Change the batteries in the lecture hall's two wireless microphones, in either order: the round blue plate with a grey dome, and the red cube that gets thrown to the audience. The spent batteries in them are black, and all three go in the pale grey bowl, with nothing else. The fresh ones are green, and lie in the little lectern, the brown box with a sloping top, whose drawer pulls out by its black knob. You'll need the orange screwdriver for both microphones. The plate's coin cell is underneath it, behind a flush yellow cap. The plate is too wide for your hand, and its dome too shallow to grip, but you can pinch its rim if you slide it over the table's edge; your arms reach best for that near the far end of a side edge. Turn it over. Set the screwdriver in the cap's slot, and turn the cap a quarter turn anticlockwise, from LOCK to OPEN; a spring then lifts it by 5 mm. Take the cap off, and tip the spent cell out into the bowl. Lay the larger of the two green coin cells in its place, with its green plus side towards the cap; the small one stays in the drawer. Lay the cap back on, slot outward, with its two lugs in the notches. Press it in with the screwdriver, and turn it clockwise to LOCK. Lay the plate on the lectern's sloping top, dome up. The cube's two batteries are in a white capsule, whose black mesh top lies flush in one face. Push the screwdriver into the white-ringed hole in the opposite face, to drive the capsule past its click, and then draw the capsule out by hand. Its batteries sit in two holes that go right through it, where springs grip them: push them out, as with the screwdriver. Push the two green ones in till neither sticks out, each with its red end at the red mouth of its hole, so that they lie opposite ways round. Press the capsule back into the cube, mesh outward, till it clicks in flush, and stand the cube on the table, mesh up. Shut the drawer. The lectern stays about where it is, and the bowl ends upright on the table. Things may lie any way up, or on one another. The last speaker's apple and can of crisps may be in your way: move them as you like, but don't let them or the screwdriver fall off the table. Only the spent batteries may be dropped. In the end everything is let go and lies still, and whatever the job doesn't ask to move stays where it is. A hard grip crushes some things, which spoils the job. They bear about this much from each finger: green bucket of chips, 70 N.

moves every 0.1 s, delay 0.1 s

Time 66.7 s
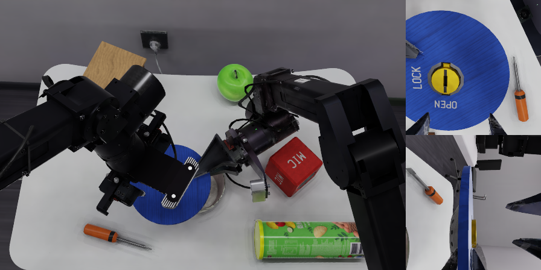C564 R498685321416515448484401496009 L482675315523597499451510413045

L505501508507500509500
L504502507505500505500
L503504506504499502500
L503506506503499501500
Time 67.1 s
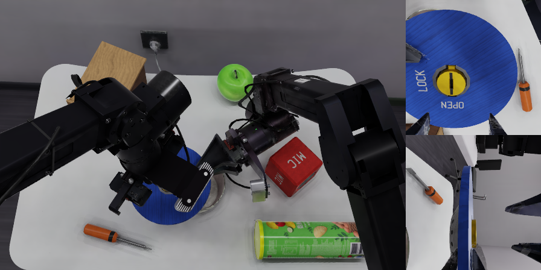C564 R498685321416515448484401496009 L484676316513599503449509415045

L504506506503500501500
L503503506503500500500
L502500506503500500500
L502499506503500500500
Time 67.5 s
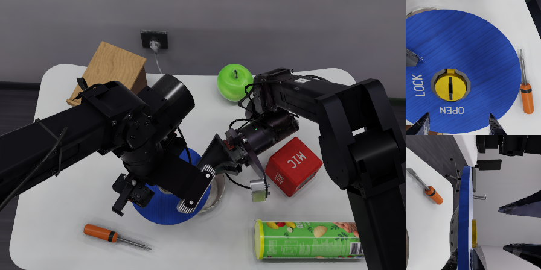C564 R498685321416515448484401496009 L484678316512599503449509415045

L501499506503500500500
L501498506503500500500
L502498505503500500500
L501498504
L501499503
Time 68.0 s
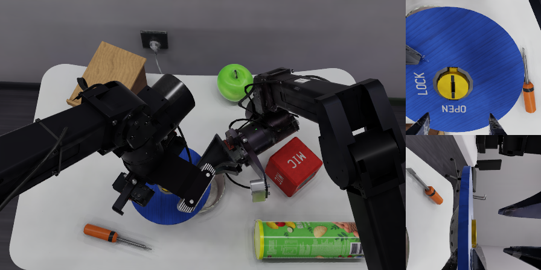C564 R498685321416515448484401496009 L484678317512599505449510415045

L501499502
hold
hold
hold
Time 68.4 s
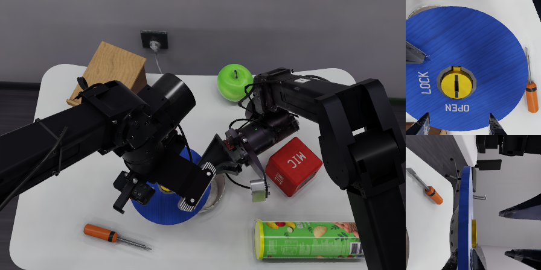C564 R498685321416515448484401496009 L485677317512599506449511415045

hold
L503504500
L505507500
L507512501500501499500
L507514501
L506513500499501499500
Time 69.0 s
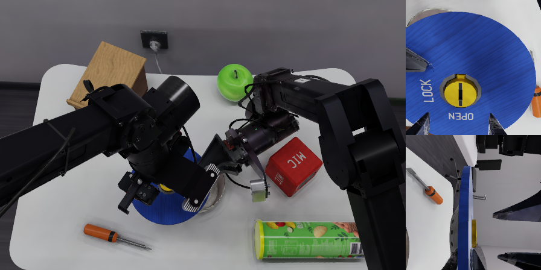C564 R498685321416515448484401496009 L486680318512599506448512415045

L504508499
L503507498
L502508498
L502510498
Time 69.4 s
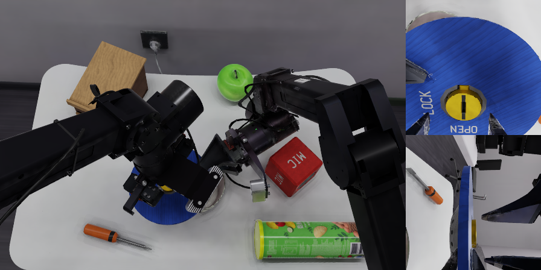C564 R498685321416515448484401496009 L488683318513599506448512416045

L502508498
L502507498
L502507498
L501505498
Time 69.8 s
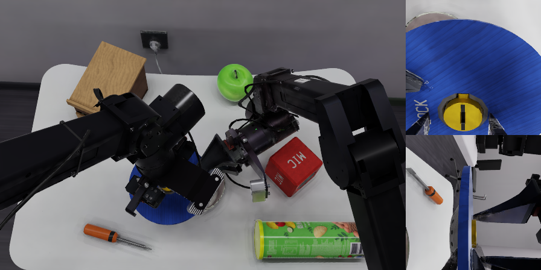C564 R498686321416516448484401496009 L488686319513599506448512416045

L501503497
L501503497
L501503497
L500502498
L500502498
L500502498
L500502498
L500501498
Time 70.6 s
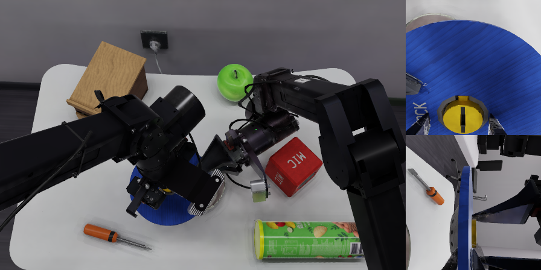C564 R498686321417516447484401495009 L489686318513599506448512416045

hold
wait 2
L500501499499500500477
L500501499499500500478
L499501499500500500488
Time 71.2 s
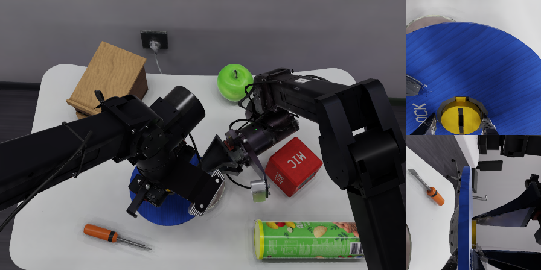C564 R499686321417516447484401496009 L489687318514599505448512416033

L500500501500500500493
L500500501500500500493
L500500501500500500493
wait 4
L499497501
L499494501
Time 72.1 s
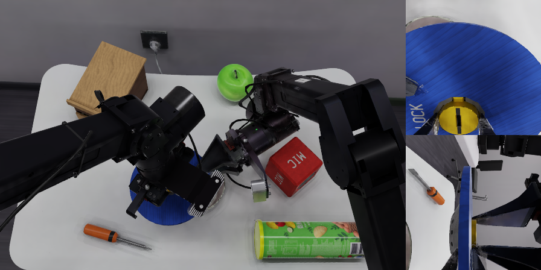C564 R499686321416516447484401496009 L488687318514599504448511415030

L495483499500499500490
L491473498501498500490
R503503499 L479475495500494500490
R506508498504497497492 L468482493499490501490
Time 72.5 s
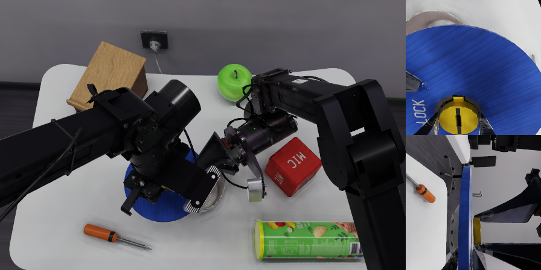C564 R497683322414512450487401499009 L486681317513599505449511415030

R505509497503496497492 L469490496499490502490
R505507498504496497492 L469496496499489502490
R504504498504497498492 L466500495499488501490
R504503499504498499492 L464501495499487501490
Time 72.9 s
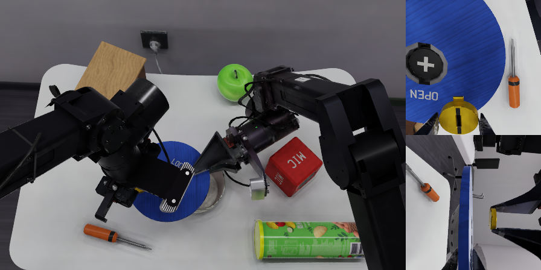C564 R498685322416515448486401494009 L472680314510599502462506408030

R506500503508497500492 L467506496499487501490
R507498505511497501492 L469513495499487500490
R507497505512496501492 L471515495499487500490
R507498505512496501492 L474517497500487501490
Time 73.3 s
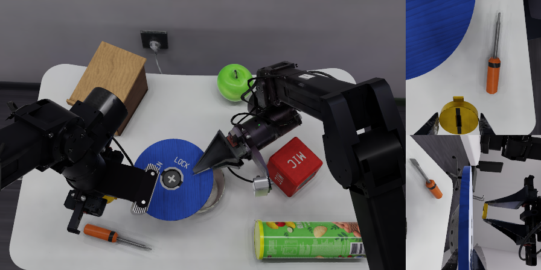C564 R500684324417519448488402484009 L461684311508600500477502403030

R508498504513496501492 L476521498501487501490
R508497504513496501492 L475523499501487502490
R507497506513496501492 L475523501502487503490
R507497506513496501492 L475525502502487504490
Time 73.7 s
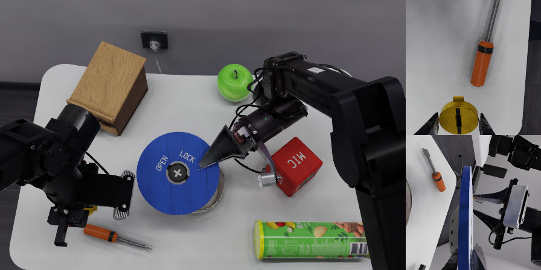C564 R502683326418524448491405469009 L451694308506600499493499400030

R507497505513496501492 L475526501501486504490
R505499503509497501492 L484515503502491503490
R505499504510497501492 L485516503502492503490
R506499505512497501492 L483521502502491503490
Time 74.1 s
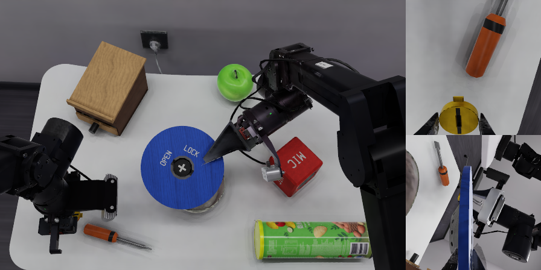C564 R504681328419529449495410457009 L443703307503600499507499400030

R507497507513497501492 L481523500501491504490
R505499505509498501492 L488514503502494503490
R505499504509497500492 L493512504502497502490
R506499505511497501492 L496513504
